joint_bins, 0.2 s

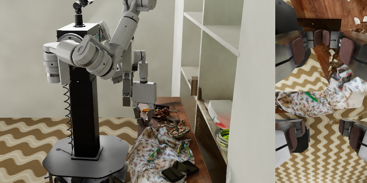R joints 2 45 49 -99 104 139 58, 331 -428 355, -2 -1 -100, 1 -100 1, 101. L joints -116 -115 156 -91 -17 122 -154, 372 22 7, 1 -1 -100, 97 -26 1, 19. Camera 514 -1776 889, -10 93 -34, 99 10 0

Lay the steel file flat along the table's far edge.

128 128 128 128 128 128 128 255 129 128 127 126 129 128 131 48
